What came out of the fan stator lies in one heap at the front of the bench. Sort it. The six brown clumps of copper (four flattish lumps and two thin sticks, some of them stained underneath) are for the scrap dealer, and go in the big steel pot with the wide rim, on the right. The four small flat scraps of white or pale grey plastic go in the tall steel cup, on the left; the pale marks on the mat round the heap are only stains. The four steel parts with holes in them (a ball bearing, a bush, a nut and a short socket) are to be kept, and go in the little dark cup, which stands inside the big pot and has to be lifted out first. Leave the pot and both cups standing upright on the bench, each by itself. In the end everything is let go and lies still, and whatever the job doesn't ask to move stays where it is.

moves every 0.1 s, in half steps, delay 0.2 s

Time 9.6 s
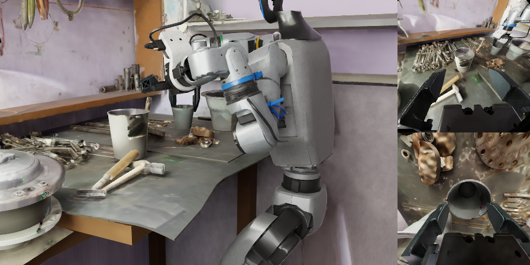C512 R487551567500600497408501540066e532500559 L478520467447528580582493557082e526538432

R503512508
R503504508504500499516e498490497
R505502507503500498516
R505502504500500497511
R505502507
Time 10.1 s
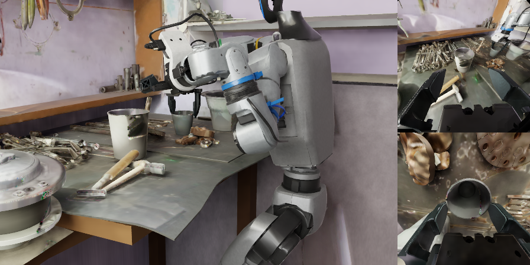C512 R487554568499600499408500540080e532501559 L478520467447528580582493557082e526538432

R503500505
R504502502
hold
hold
hold
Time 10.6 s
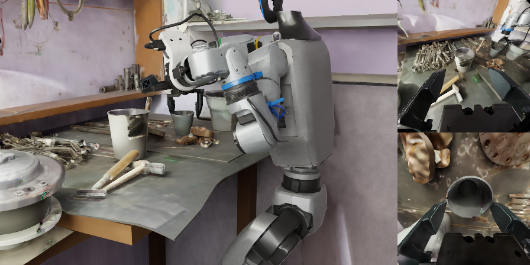C512 R487555568501600499408501540081e531500559 L478520467447528580582493557082e526538432

hold
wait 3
R498470501
R500438500
R508438487500506500500
R518454470499510498500
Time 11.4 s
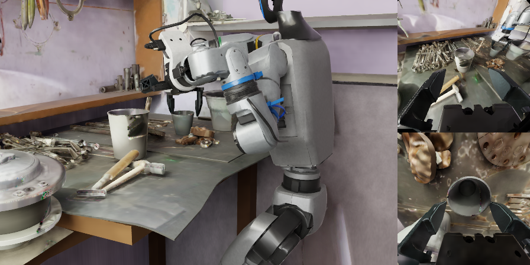C512 R487549569500600500408500540081e532498559 L478520467447528580582493557082e526538432

R539482426499522498500
R555496393499534498500
R560518387498550497494
R555528398498560497494
R537540435499552498488
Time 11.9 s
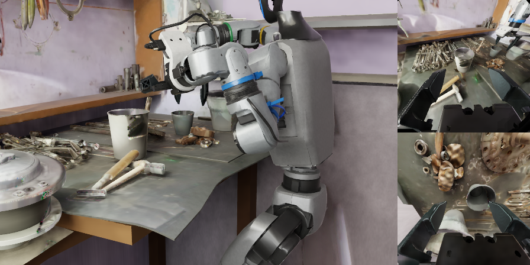C512 R494544554500600500417500556079e535492560 L478520467447528580582493557082e526538432

R524548461499538498488
R507530485500520503488
R501510492498508501493
R498498497
R498500497
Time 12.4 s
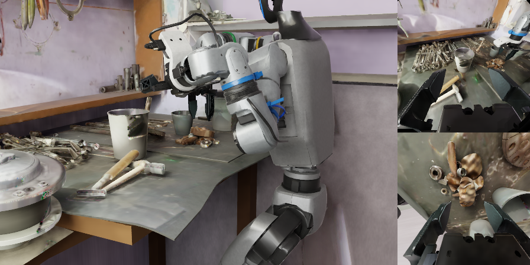C512 R500552545501600500435501576060e532499559 L478520467447528580582493557082e526538432

hold
hold
hold
hold
R499508498498496501494
R497516500498494501494
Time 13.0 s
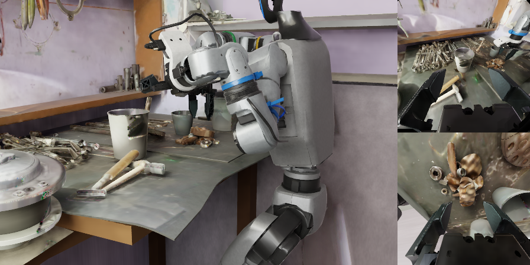C512 R500552545502600500435501576060e532499559 L478520467447528580582493557081e526538432

R498522501501492502495
R498522504503492500500
R500522503503492500500
R498522501
R501524502
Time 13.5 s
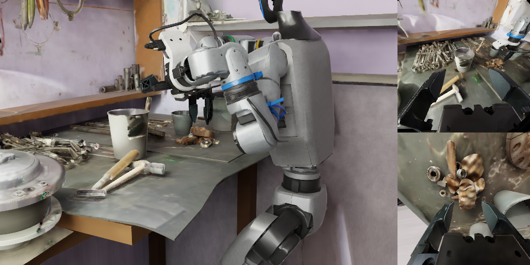C512 R500556545501600499432501573053e532501560 L478520467447528580582493557081e526538432

R500524500e499502498
R500524503e499500498
R503524498
R501524502
R502516499
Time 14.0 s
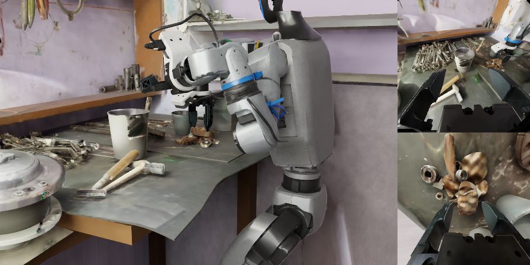C512 R499561545500600500431500572053e532503559 L478520467447528580582493557081e526538432

R502508499
R503504500
R503502500
hold
hold
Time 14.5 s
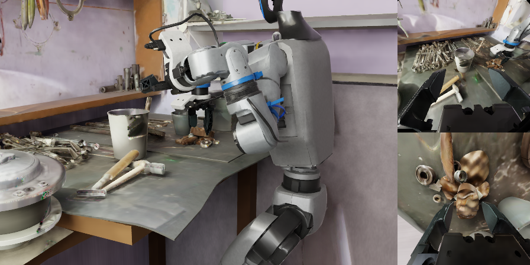C512 R499563545500600500431500572053e532504559 L478520467447528580582493557081e526538432

hold
R502500499500500500460
R502500499500500500460
R500500500500500500462
R500500500500500500469
R500500500500500500469
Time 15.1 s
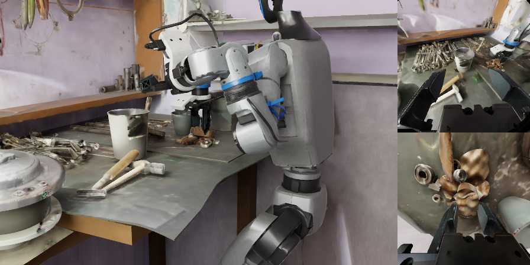C512 R500563546501600500431500572032e532504559 L478520467447528580582493557081e526538432

R500500500500500500469
R500478500
R500454500
R506428508500494503490
R513416515499486506490
R522418521497476510490
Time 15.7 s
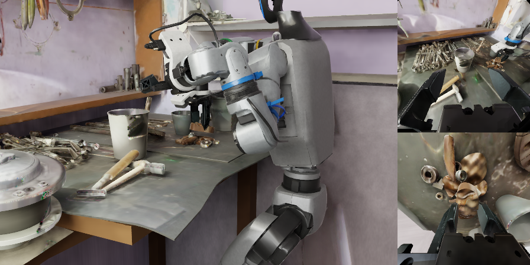C512 R499556545500600499430500572032e534499560 L478520467447528580582493557081e526538432

R527424525495470511490
R525442522494470509490
R517454517497474510490
R507476507499482506490
R501490504500492503490
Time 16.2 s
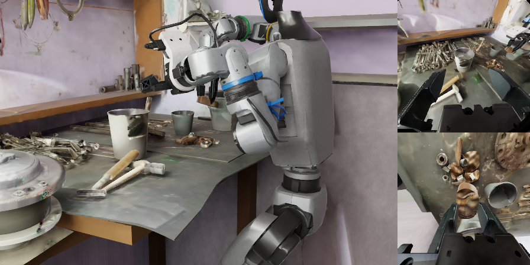C512 R504540551493600495419497559032e543487565 L478520467447528580582493557081e526538432

R497496502
R496496505
R496496505
R495496506
R496496505
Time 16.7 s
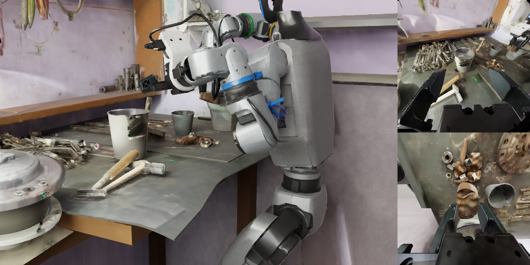C512 R505539551493600494417497556032e546485566 L478520467447528580582493557081e526538432

R498498504
hold
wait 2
R511490526
R525482553500500503490
R541472586499498506490
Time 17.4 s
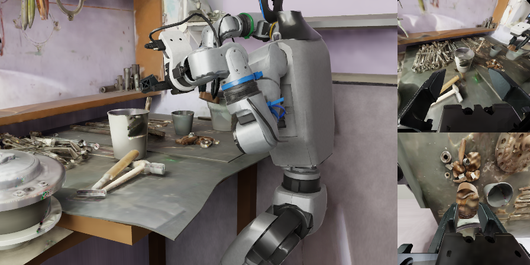C512 R505538552492599494417496556032e548485567 L478520467447528580582493557081e526538432

R552470595498494504490
R558470611498496504490
R555470610497494502490
R541496583496494501490
R528518554494494499490
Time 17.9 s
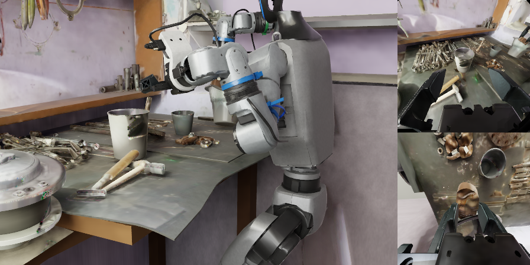C512 R516530575485599492419492559032e564484571 L478520467447528580582493557081e526538432

R513560518490494497490
R504586502490496497490
R498604490489496495490
R496606483488496496490
R495594486489498498490
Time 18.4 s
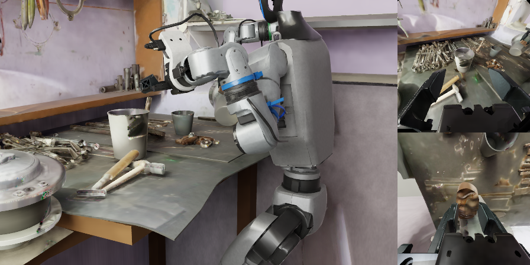C512 R519543583488599488418496557032e568489573 L478520467447528580582493557081e526538432

R504584495490502497490
R497544495493500500490
R495518493
R498504494497500500514
R500504490497498500512
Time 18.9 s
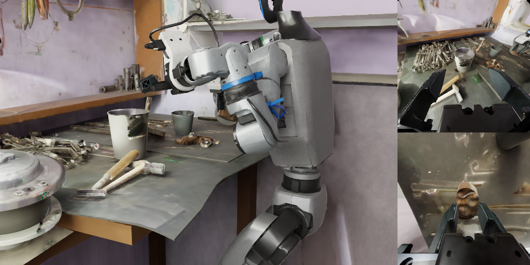C512 R519557582489598484417500556032e564495574 L478520467447528580582493557081e526538432

R500504490497498500510
R500502490
R501502494
R502502496
hold
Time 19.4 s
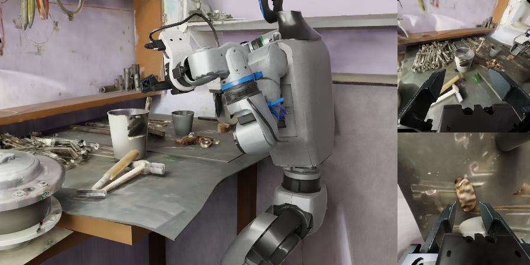C512 R519557581489598483417500556043e564495574 L478520467447528580582493557081e526538432

hold
hold
hold
R500470503504502502500
R501438504505502504500
R500398507510504508500
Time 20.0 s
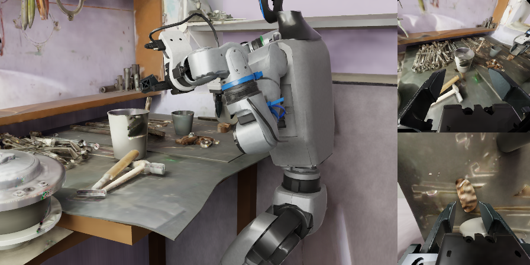C512 R519557581489598483417500555043e565494574 L478520467447528580582493557081e526538432

R501378509514504510500
R498386501515498507500
R495404493513492505500
R477442460513472501500
R460470433514454500500
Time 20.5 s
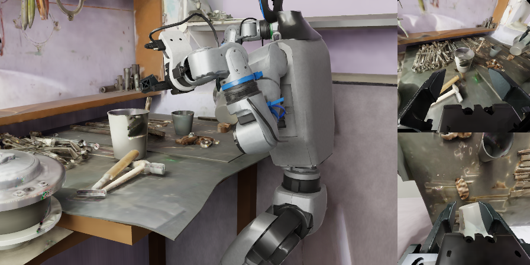C512 R518535581483598490417491556043e569486572 L478520467447528580582493557081e526538432

R444494403517436496500
R436502391518428497500
R434524388515426497496
R435540394510428498500
R439560403508432494491
